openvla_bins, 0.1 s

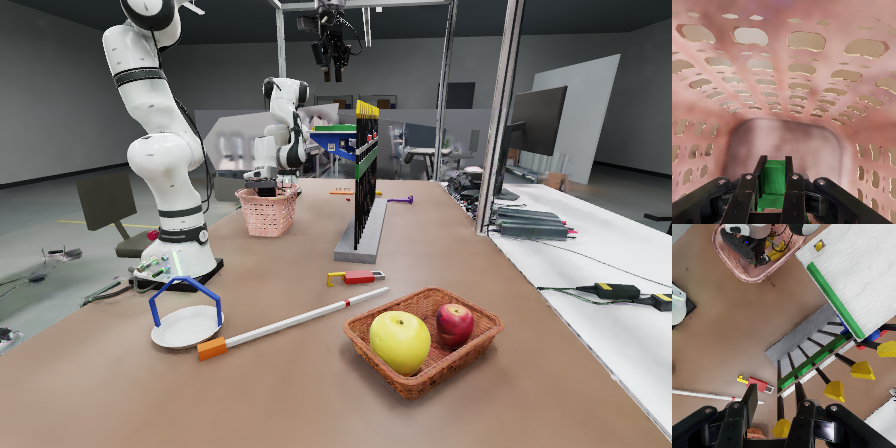R -9 -447 956, 3 93 35, 73 -26 62, 40. L -280 -6 1290, 4 100 5, -100 3 3, 21. Camera 454, 0 -95 -32

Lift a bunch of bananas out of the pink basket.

128 128 128 128 128 128 116 128 114 126 128 128 128 1
